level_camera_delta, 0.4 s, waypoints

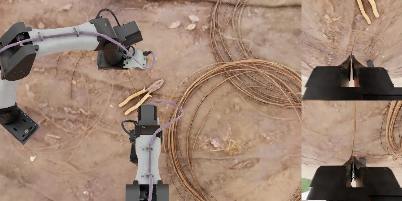R -38 1228 162, -15 99 -1, 98 15 -12, 1. L -148 1198 476, 7 100 -3, -8 -2 -100, 2. Camera 1570, 0 96 29, 100 0 0

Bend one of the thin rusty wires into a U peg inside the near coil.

R496500501500500503499 L508499500500501497498
